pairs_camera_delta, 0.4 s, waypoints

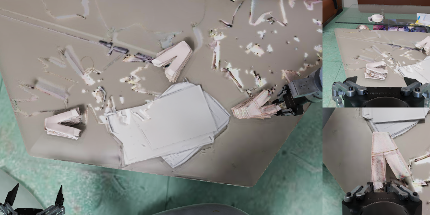R 342 9 1200, -29 30 91, -24 -94 24, 22. L -293 185 953, 3 -63 77, 100 4 -1, 103. Camera 1208, 0 -26 -97

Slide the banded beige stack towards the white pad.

R: position x=-26 y=-72 z=+24 rotation rx=+0.7 ry=-3.4 rz=-12.4 grip=-22
